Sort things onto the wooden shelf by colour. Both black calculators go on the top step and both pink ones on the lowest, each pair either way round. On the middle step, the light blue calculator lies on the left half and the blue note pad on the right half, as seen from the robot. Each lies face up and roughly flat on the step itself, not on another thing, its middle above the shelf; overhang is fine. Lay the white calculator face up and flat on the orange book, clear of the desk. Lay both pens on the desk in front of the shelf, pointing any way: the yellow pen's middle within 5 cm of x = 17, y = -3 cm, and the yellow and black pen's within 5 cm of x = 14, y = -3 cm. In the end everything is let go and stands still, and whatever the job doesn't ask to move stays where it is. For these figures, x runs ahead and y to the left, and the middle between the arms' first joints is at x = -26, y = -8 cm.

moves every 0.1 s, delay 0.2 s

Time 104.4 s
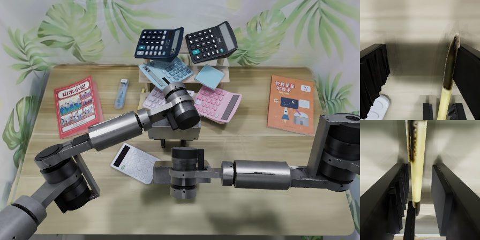C563 R501694311499588547400500498021e572615280 L495694326498600500600502498056e437625289

R500500503
R500500502
R500500502
R500500503
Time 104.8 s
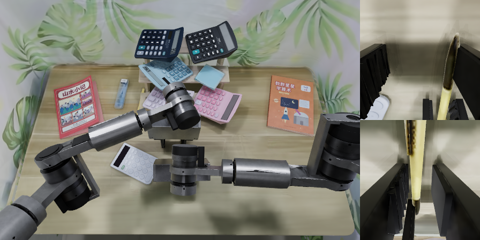C563 R501694312499588547400500498021e572615280 L495694326498600500600502498056e437625289

R500500503
R500499502
R500500502
hold
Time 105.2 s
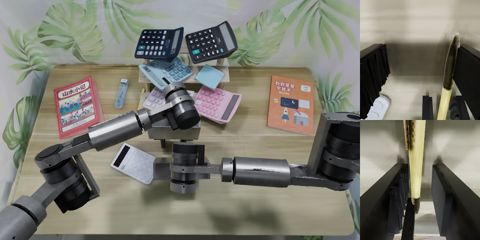C563 R501694313499588547400500498021e572615281 L495694326498600500600502498056e437625289

R500500502
R501500502
R500500502
R500500503
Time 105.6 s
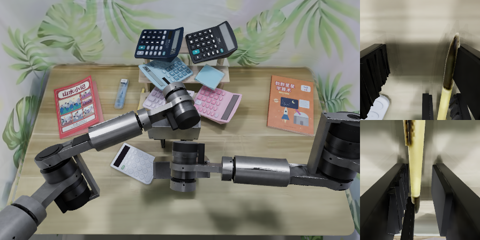C563 R501694314499588547400500498021e572615281 L495694326498600500600502498056e437625289

hold
R500500500500500500479
R500500500500500500479
R500500500500499500492
